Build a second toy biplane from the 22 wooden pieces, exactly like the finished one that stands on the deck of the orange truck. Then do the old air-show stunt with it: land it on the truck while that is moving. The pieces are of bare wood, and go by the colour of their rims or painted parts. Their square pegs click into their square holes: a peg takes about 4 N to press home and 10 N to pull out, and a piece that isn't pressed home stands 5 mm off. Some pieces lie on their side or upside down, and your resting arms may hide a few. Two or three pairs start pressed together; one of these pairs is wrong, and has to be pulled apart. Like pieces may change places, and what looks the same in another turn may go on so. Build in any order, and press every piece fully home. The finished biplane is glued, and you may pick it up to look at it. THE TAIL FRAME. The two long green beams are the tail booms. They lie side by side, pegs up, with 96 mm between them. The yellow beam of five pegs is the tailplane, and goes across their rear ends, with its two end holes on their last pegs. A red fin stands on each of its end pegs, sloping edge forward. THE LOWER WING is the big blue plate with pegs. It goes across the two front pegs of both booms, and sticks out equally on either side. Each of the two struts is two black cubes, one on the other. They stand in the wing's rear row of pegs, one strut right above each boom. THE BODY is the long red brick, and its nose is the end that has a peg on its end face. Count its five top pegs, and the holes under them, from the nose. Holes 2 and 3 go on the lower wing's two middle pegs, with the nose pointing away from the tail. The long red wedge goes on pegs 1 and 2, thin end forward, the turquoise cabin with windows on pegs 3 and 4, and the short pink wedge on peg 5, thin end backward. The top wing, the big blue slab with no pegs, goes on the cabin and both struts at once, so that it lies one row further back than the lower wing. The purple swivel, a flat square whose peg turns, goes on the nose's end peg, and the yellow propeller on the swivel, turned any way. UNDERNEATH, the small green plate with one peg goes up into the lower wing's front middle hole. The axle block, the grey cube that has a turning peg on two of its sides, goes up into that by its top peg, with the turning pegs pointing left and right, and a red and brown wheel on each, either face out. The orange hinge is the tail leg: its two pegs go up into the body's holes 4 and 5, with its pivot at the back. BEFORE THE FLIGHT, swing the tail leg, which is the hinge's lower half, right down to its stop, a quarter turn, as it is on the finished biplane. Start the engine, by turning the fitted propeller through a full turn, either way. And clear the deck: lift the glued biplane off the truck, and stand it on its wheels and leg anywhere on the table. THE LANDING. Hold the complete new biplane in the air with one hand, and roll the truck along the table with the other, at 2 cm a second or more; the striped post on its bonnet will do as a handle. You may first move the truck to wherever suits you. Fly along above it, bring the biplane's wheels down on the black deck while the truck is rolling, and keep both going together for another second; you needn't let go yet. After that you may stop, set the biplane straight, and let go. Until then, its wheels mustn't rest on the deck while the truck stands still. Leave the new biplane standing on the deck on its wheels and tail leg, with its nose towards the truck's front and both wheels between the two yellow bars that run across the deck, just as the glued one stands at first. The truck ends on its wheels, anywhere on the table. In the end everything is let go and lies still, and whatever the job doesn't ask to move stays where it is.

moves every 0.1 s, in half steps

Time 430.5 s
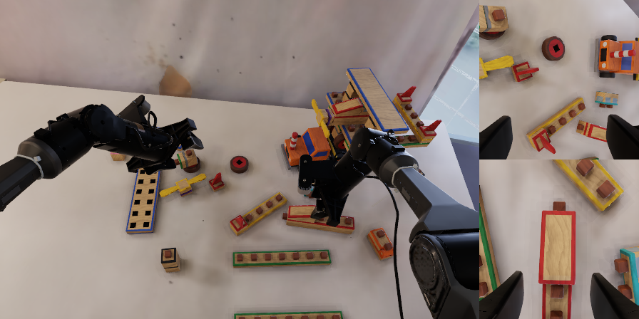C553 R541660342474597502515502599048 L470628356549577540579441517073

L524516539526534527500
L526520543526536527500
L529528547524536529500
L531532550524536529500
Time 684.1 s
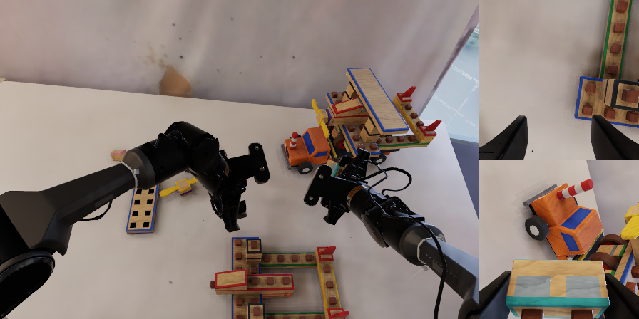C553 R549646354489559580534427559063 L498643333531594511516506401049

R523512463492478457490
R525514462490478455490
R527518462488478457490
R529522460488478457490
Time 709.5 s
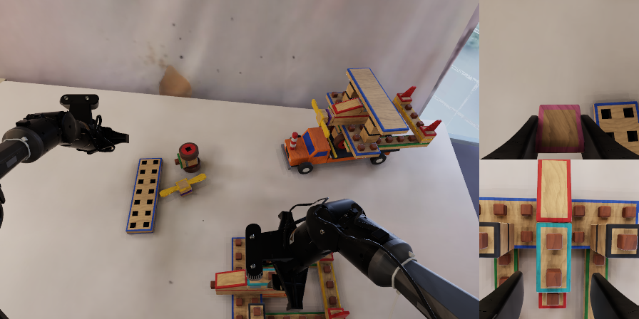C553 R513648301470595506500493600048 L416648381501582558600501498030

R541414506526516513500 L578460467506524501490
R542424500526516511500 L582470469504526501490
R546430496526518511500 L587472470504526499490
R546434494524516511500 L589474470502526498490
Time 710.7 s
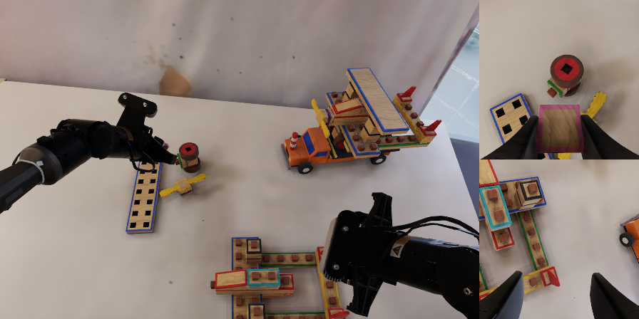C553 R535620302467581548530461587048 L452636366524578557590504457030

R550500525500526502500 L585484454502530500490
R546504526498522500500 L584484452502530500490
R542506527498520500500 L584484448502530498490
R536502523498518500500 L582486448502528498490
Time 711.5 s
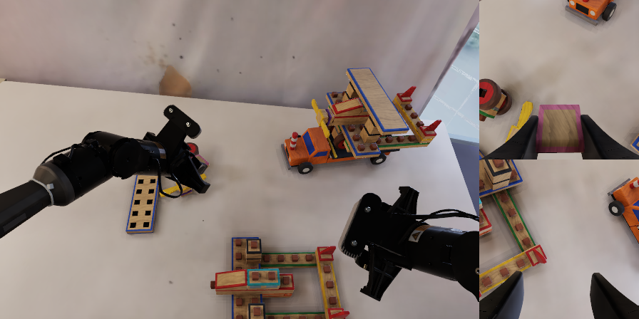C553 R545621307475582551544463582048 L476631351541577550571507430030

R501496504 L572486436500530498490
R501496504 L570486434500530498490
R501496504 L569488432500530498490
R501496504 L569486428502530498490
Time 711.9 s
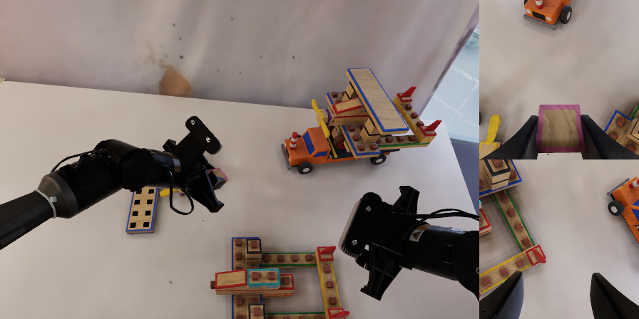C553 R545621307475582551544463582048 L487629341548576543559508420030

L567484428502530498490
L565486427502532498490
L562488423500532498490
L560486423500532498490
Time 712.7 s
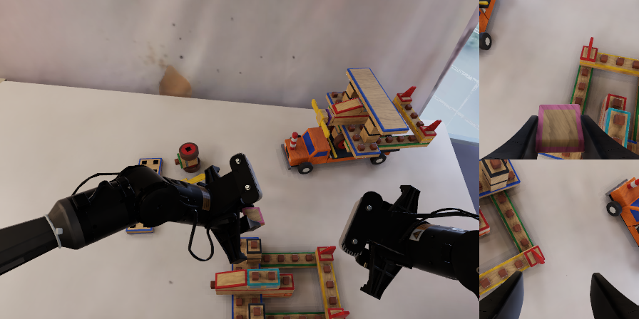C553 R545621308475582552545462581048 L505626316560576524526510404030

L555496416498532498490
L553498418498530498490
L554520426495528505490
L556542436493526509490
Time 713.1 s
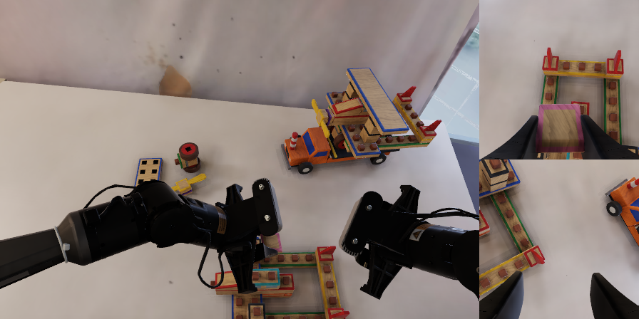C553 R545621308475582552545463581048 L512627304563577514510510401030

L551550447491522511490
L544564470490514514490
L539572489490508514490
L534578499490504514490
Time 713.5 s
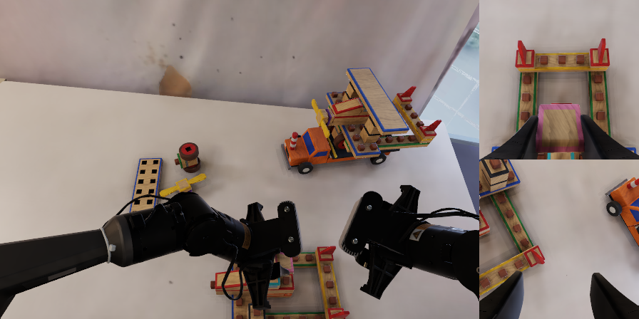C553 R545621308475582552545463581048 L517636300558582507503506400030

L530576500490502514490
L526564500491502509490
L524550501493500505490
L522540499494500503490
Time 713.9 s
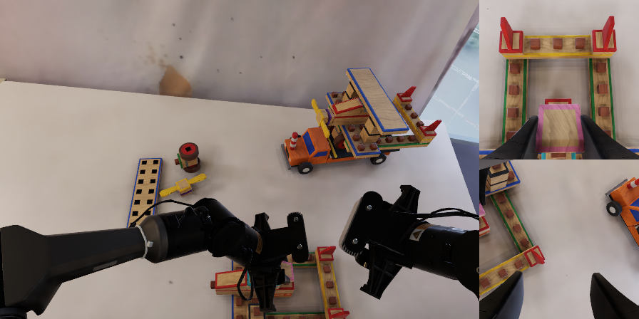C553 R545621308475582552545463581048 L519649301550587501501501400030

L520524499
L518520500
L516518498
L514518498
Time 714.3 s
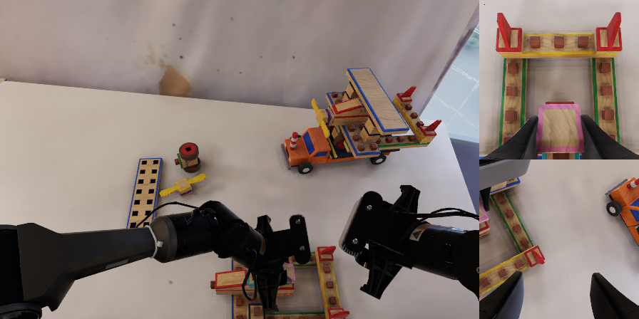C553 R545621308475582552545463581048 L520652301550587501501501400030

L512522496
L509526495498500500490
L507526495
L507528493
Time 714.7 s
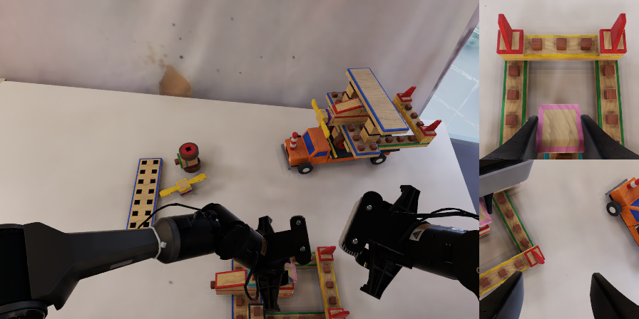C553 R545621308475582552545463581048 L521654302551586502502501400031

L505524491
L503520492
L503514492
L503512492
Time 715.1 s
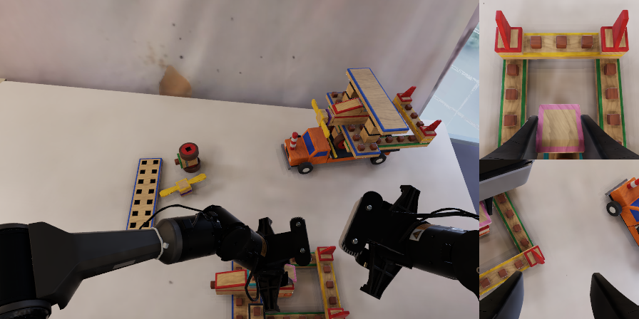C553 R545621308475582552545463581048 L521655302551586502502501400031

L503512492
L503514492
L503510494
L503506494
L502502498
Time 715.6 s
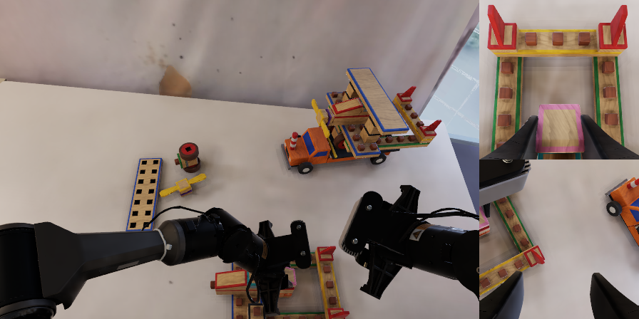C553 R545621308475582552545463581048 L521657301550587501501500400031

hold
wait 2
L501502504
L501504504
L501506504
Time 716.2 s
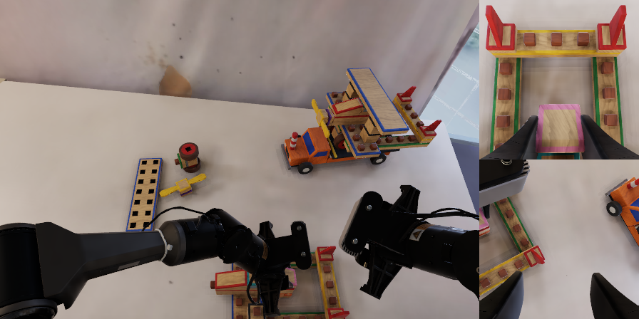C553 R545621308475582552545463581048 L521657300550587500501500400031

L499508504
L499506504
L499506504
L499506504
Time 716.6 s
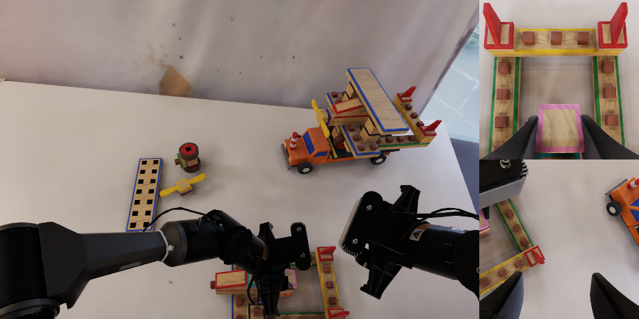C553 R545621308475582552545463581048 L521658300550587500501500400031

L499506504
L499508504
L498510502
L496508503
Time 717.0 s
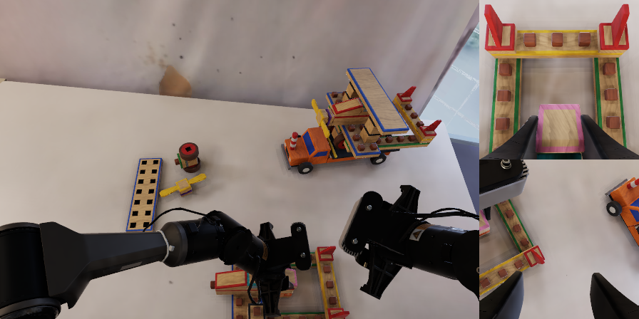C553 R545621308475582552545463581048 L522658301551586501501500400031

L496508503
L494508503
L494508501
L494508501
L496508501
L496508501
L496506501
L496506501
L496506499
L498506498
L498506498
L498506498
L498506498
L498504498
L498504498
L498504498
L498504498
L500492500
L500480502502500500490
L498482502500500502490
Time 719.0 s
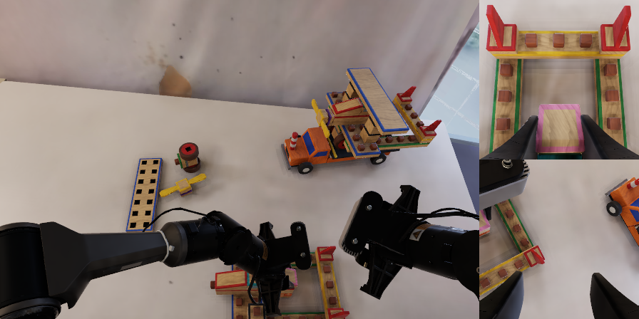C553 R545621308475582552545463581048 L522658301551586501502500400031

L497484505
L499486504
L502488502
L505486503
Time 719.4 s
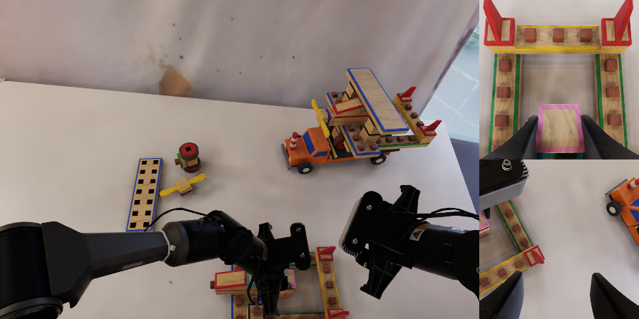C553 R545621308475582552545463581048 L521659301549587501501500400031

L505482503
L505480503
L504478501
L505478503
L505480503
L505480503
L505482503
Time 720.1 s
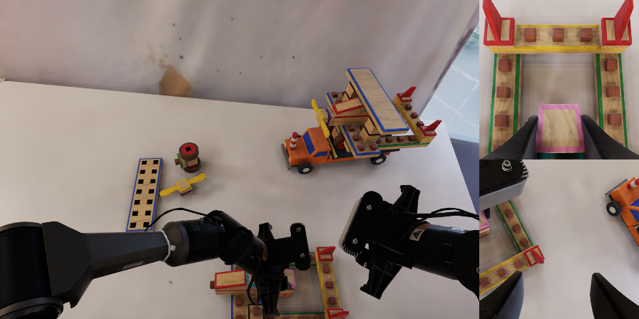C553 R545621308475582552545463581048 L521659301549587500501500400031

L505484503
L505488503
L504492501
L504494501
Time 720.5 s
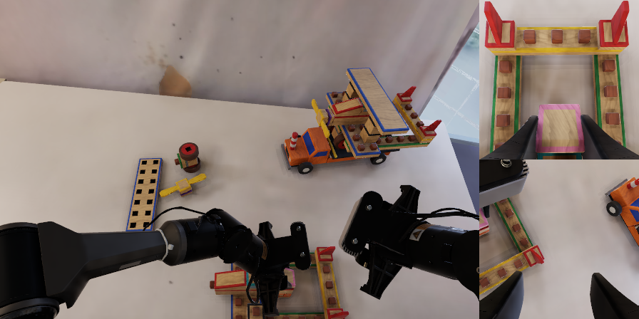C553 R545621308475582552545463581048 L521658301549587500500500400031

L504496501
L502498502
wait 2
L502502502
L500506500
L500506500
L500508500
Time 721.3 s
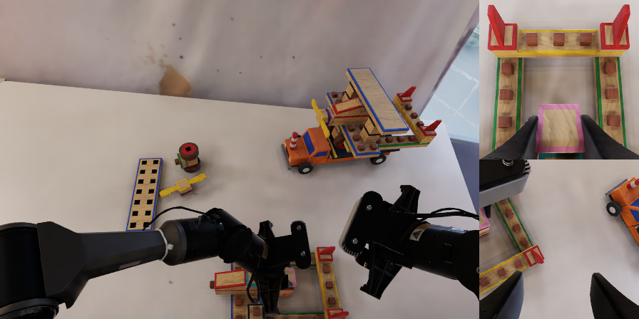C553 R545621308475582552545463581048 L521657301550587501501500400031

L498512498
L498514498
L498514498
L498516498
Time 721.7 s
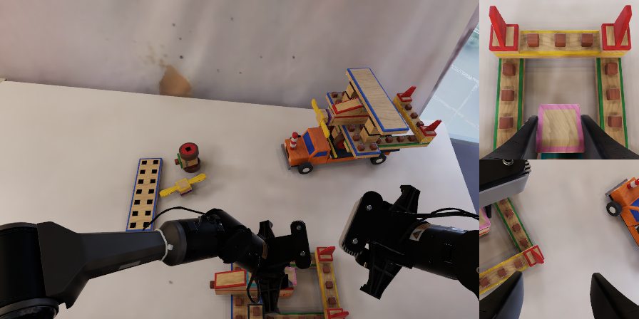C553 R545621308475582552545463581048 L521658301550586501501501400031

L497516496
L497516496
L497516496
L497514496
L495514497
L495516497
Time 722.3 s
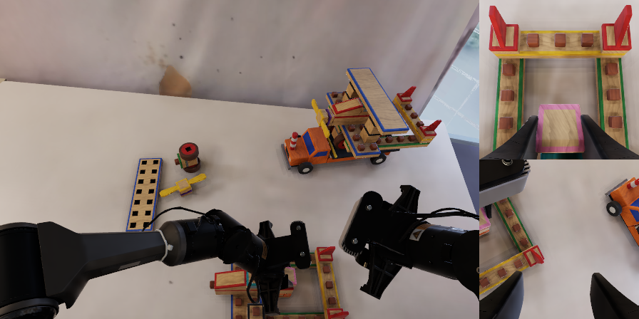C553 R545621308475582552545463581048 L521658301550586501501501400031

L497514496
L498510498
L498508498
L498508498
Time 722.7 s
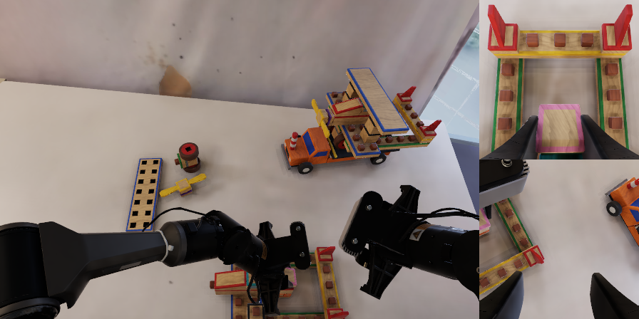C553 R545621308475582552545463581048 L522658301551586501501501400031

L498508498
L498506498
L498506498
L498506498
L498506498
L498506498
L498504498
L498504498
L500492500500498500490
L502480502
L500482500
L498486498500502502490
L500488498
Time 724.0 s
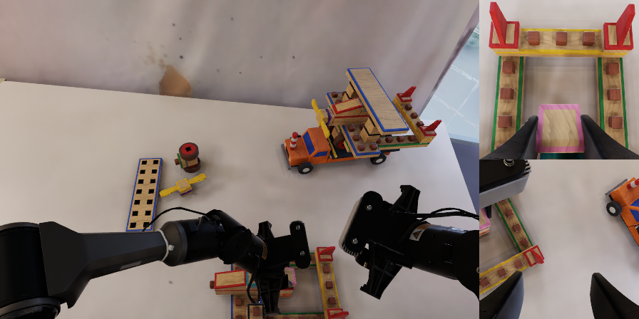C553 R545621308475582552545463581048 L521658301550587501503500400031

L500490500
L502488502
L502488502
L502488500
L502488500
L502488500
L502488502
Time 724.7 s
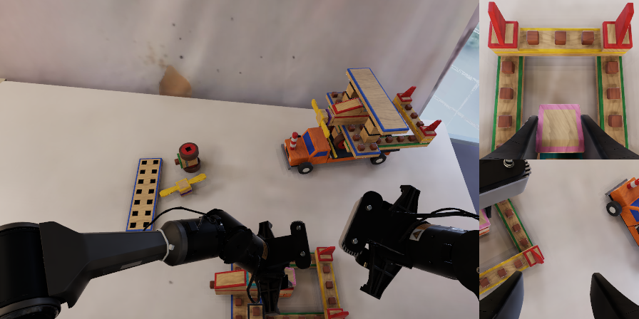C553 R545621308475582552545463581048 L521658301549587501502500400031

L502490502
L502492502
L502492502
L502492502
L502494502
L502494502
L502494502
L502494502
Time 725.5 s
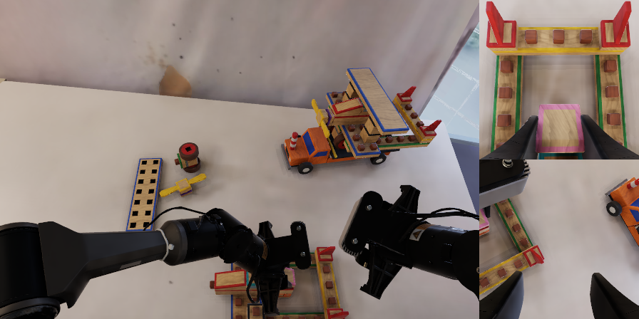C553 R545621308475582552545463581048 L521658301549587501501500400031

L502496502
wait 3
L500502498
L499506496
L500508498
L500510498
L498512498
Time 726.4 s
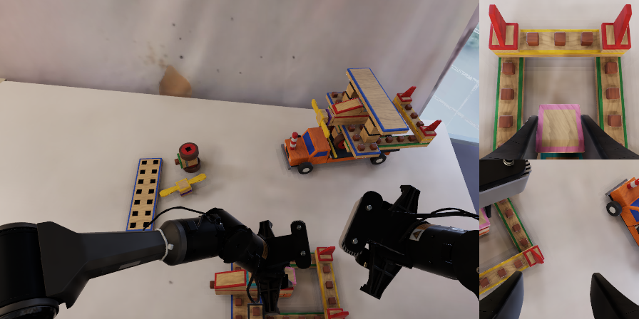C553 R545621308475582552545463581048 L521658301550587501501501400031

L497514496
L497514496
L499516496
L499514496
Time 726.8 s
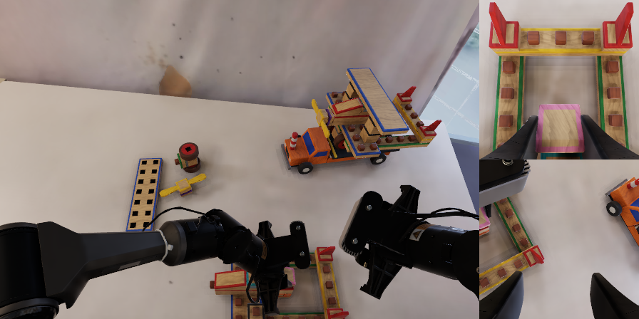C553 R545621308475582552545463581048 L521658301550587502502501400031

L499512496
L499514496
L499514496
L499512496
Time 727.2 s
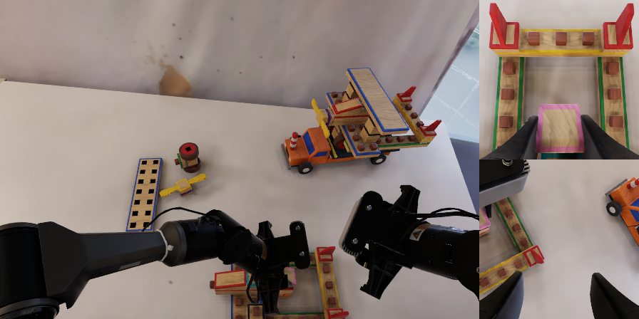C553 R545621308475582552545463581048 L521658301550586502502501400031

L497510496
L497510496
L497508496
L497508496
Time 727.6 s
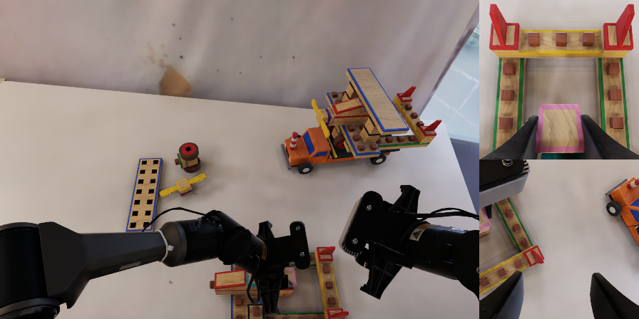C553 R545621308475582552545463581048 L521658301551586502502501400031

L497508496
L497508496
L497506496
L497506496
L497506496
L498502498
L496498499
L495500497
L495502497
L493502493
L492502489
L490502497
L486504504
L491504507
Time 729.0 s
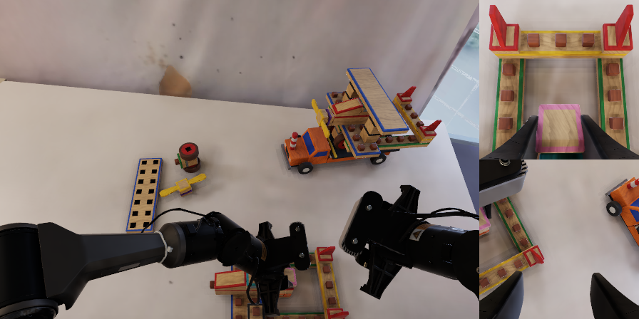C553 R545621308475582552545463581048 L522658301551586502502502400031

L497504510
L504502501
L511502492
L507502495
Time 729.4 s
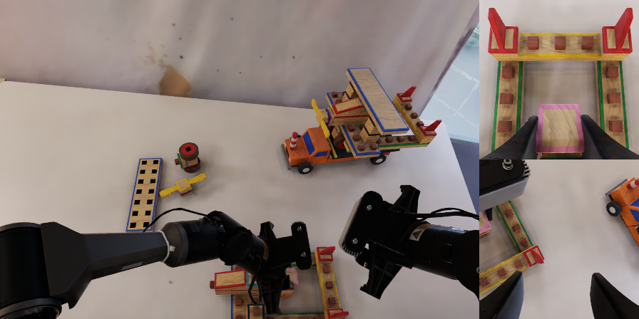C553 R545621308475582552545463581048 L523658301551586502502501400031

L497504492
L488504489
L486504490
L483506496
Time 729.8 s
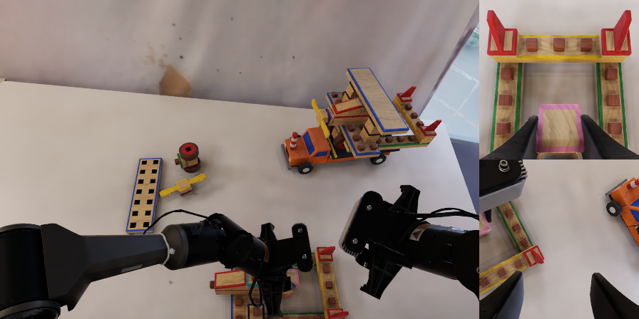C553 R545621308475582552545463581048 L523658301552585503502502400031

L482506502
L482506504
L486506504
L490506501
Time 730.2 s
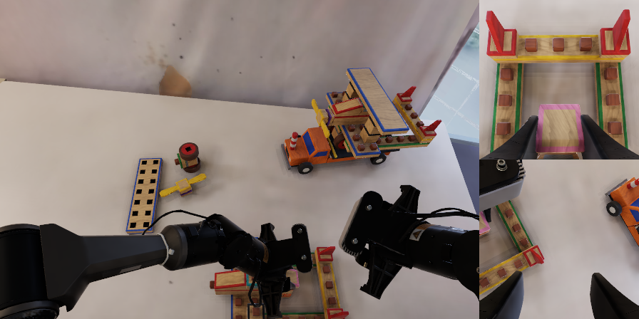C553 R545621308475582552545463581048 L523658301552585503501502400031

L490506501
L490506501
L490506503
L490506503
L490506501
L490506501
L490506501
L490506501
L498492502500498500490
L506478503501498496490
L501480506500498498490
L495482509500498500490
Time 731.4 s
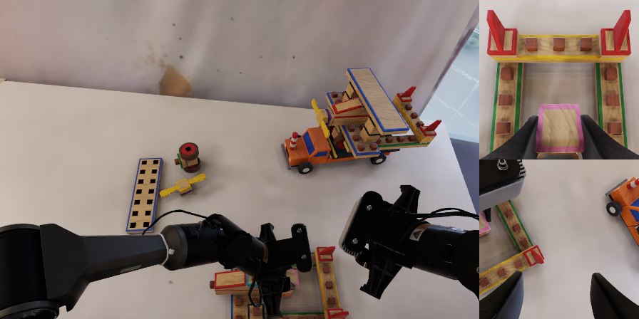C553 R545621308475582552545463581048 L523658300552585502502502400031

L491482509498500502490
L489484508499500504490
L493484509
L497486510
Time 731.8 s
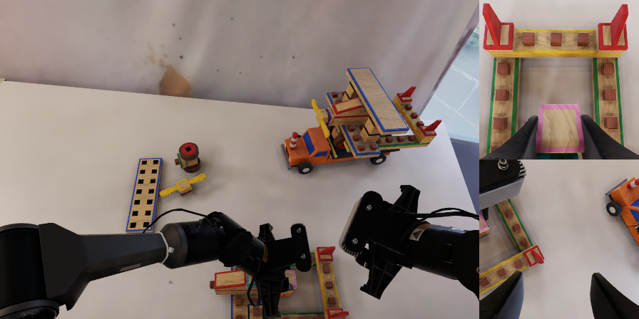C553 R545621308475582552545463581048 L522658300550587501502500400031

L499486510
L499486510
L499486510
L499486510
L499486510
L501486510
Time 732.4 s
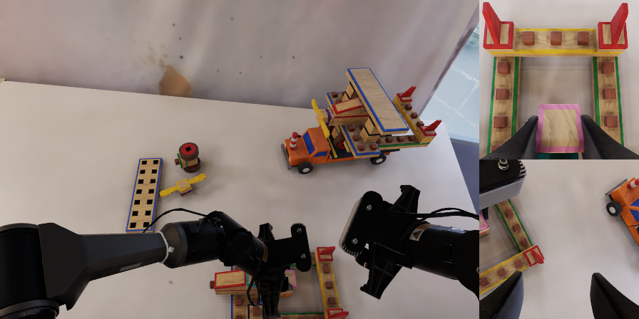C553 R545621308475582552545463581048 L521658300549587501501500400031

L501488508
L501488508
L503492504
L503492504
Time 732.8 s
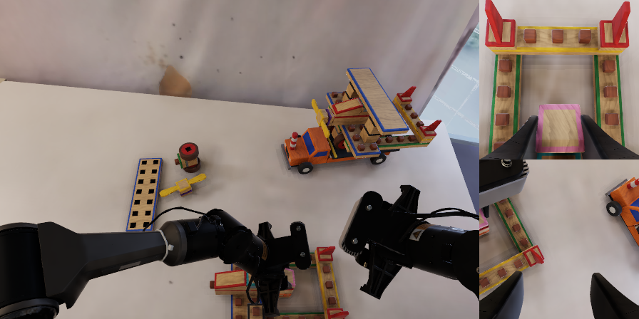C553 R545621308475582552545463581048 L521658301549587500502499400031

L502492502
L502494502
L502494502
L502494502
L502496502
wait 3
L504502497
L503504495
L503506495
L504508497
